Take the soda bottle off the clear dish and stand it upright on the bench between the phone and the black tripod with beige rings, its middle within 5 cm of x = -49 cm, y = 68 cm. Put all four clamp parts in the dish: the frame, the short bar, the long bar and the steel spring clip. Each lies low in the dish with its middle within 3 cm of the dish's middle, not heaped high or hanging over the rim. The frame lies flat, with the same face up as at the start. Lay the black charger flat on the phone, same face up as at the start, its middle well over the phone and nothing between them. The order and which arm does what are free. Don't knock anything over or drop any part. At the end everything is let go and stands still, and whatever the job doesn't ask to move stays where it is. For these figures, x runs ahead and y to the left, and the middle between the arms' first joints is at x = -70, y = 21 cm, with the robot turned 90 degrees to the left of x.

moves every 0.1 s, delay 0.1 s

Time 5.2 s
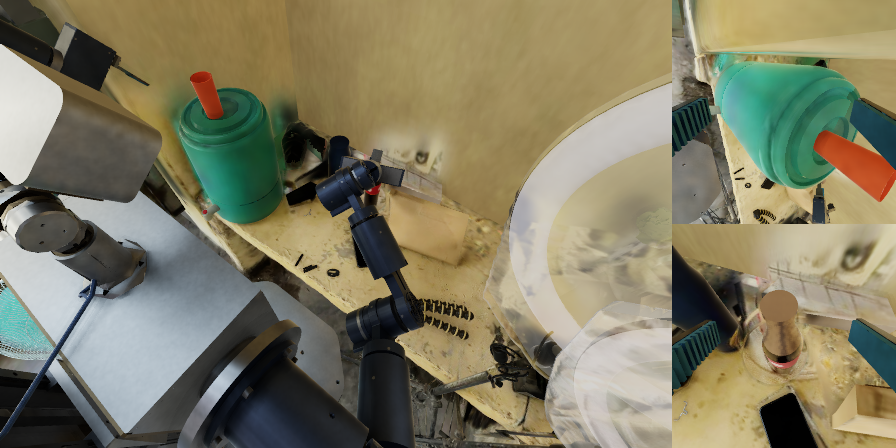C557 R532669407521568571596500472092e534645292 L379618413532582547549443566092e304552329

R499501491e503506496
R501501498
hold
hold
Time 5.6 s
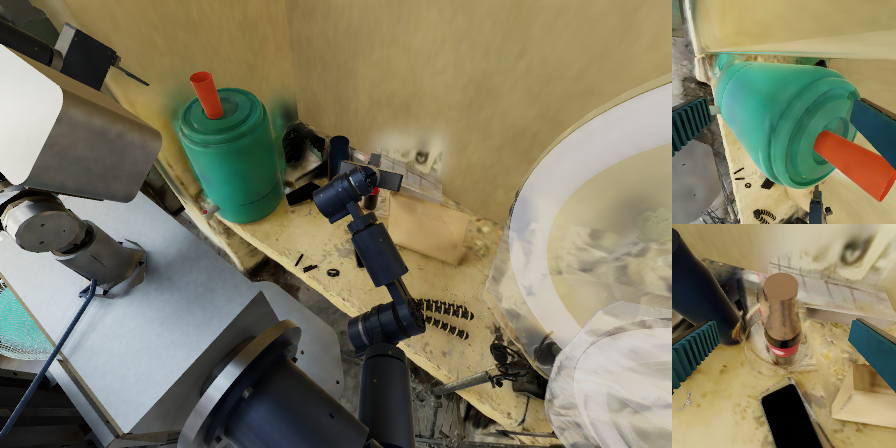C557 R531669404520568571596500472092e535647290 L379618413532582547549443566092e304552329

hold
R501500506e499496503
R503501516e496488508
R503500518e496486509
R502499510e498492505
R500499503
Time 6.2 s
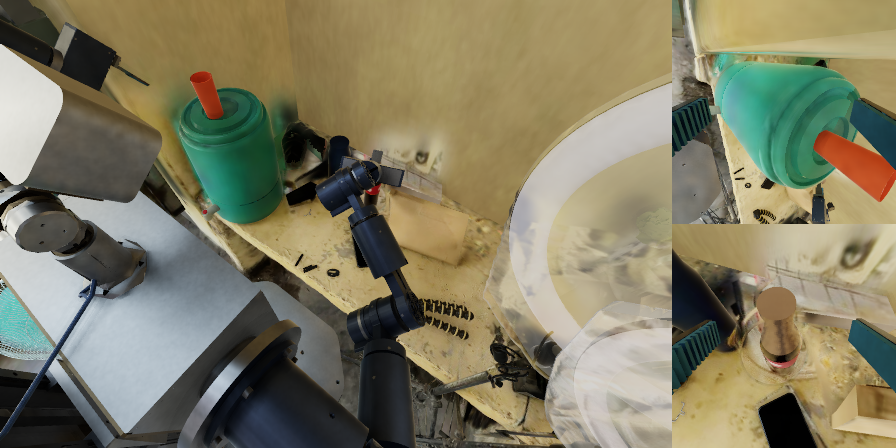C557 R533670408521568570596500471092e534644292 L379618413532582547549443566092e304552329

hold
hold
hold
hold
R501503505500500500460
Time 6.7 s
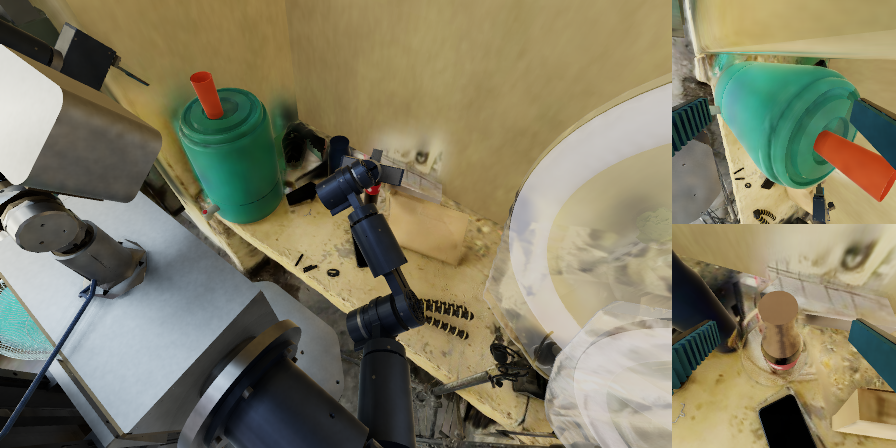C557 R533670408521568570596499471092e534643293 L379618413532582547549443566092e304552329

R501506509500500500460
R500504506500500500470
R500503506500500500489
R501505508500500500495
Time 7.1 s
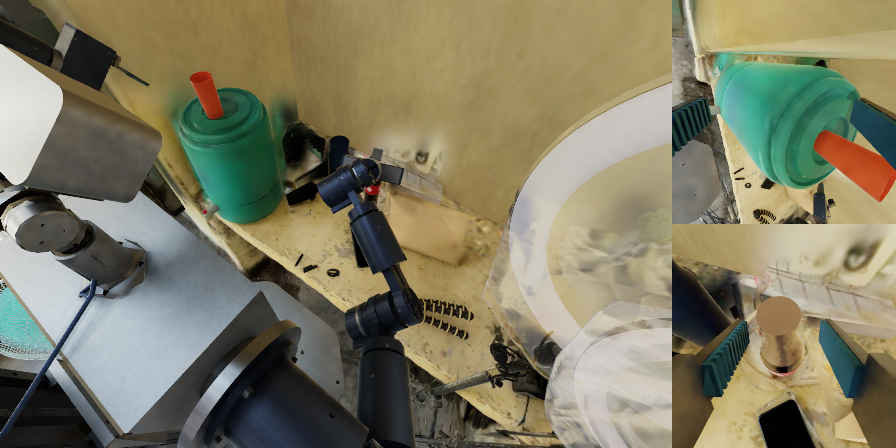C557 R533672411521568570596500471049e533642293 L379618413532582547549443566092e304552329

R501504507
R500502503500500500460
R500501501500500500460
R500500500500500500470e504498500
